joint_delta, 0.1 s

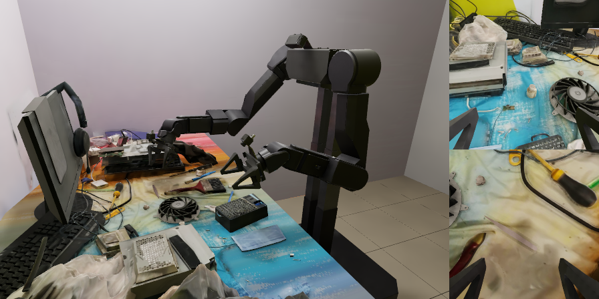R joints -40 11 14 -56 -22 31 59, 613 -147 98, 46 38 -80, 59 -80 -4, 75. L joints -2 -4 3 113 6 0 -43, 444 230 180, 94 0 -35, 0 -100 2, 99. Camera 719 936 548, -32 -88 -34, -94 34 0

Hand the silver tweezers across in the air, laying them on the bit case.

R470488512567497524488502
